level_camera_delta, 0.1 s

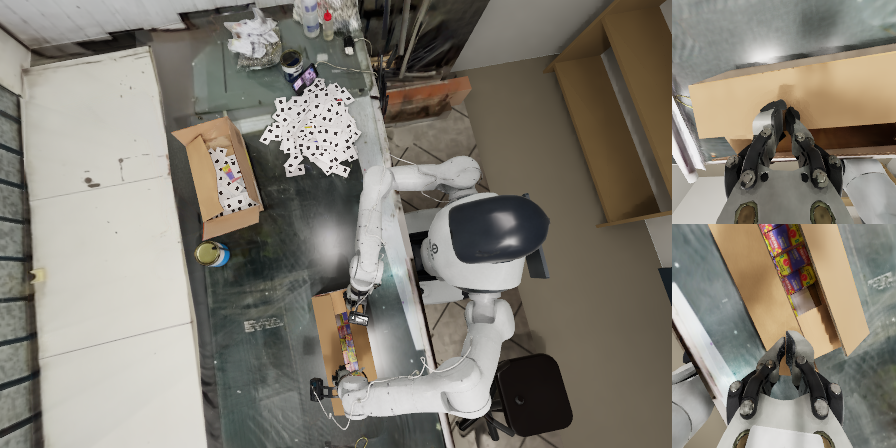R 63 1198 -114, -15 81 -56, -98 -5 19, 0. L 13 1205 -366, -20 98 -4, -6 3 100, 0. Camera 1388, 0 99 17, 100 0 0

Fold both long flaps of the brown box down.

R487518495503500498500 L510516503500501498500
